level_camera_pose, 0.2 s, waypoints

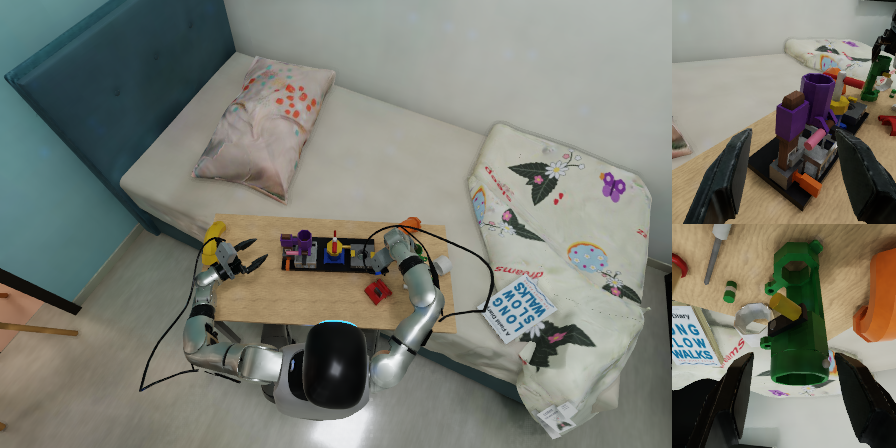R 251 1008 459, 45 87 20, -42 1 91, 58. L -206 963 448, 79 0 62, 62 0 -79, 60. Camera 1226, 2 87 48, 100 -2 0
R563752365545587520458501591058 L449741362579500562562500421060

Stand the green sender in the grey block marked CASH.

R565756367545587521458500591059 L448741362579500562562500421060
